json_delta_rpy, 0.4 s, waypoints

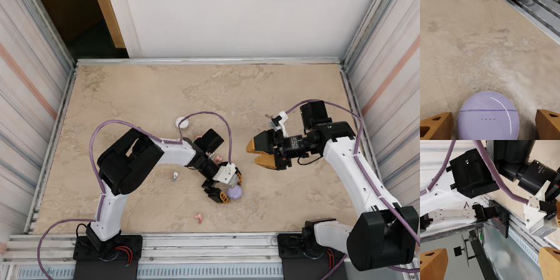R 199 -124 229, -1 92 -40, -2 -40 -92, 70. L 173 -75 18, -46 -68 -57, -84 55 2, 64. Camera -167 -7 962, 49 0 -87, -1 -100 -1

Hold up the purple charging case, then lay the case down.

{"right": {"rotation": {"roll": -0.1, "pitch": -0.1, "yaw": 0.0}, "grip": 0.77}, "left": {"position": {"x": 4.4, "y": -1.7, "z": -2.0}, "rotation": {"roll": -0.4, "pitch": -1.3, "yaw": 0.5}}}
